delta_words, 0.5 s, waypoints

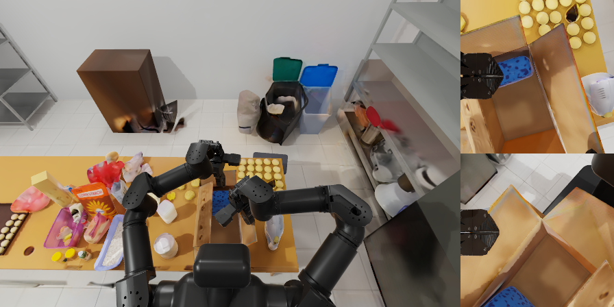R 67 906 368, 18 98 -6, -64 16 75, 0. L -52 906 551, 13 99 -6, -27 -2 -96, 0. Camera 1228, -1 77 63, 100 1 0

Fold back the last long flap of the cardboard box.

R left 14 up 42 away 2 tipaway 0 L left 9 down 33 away 9 tipaway 2 cw 4 tipleft 15
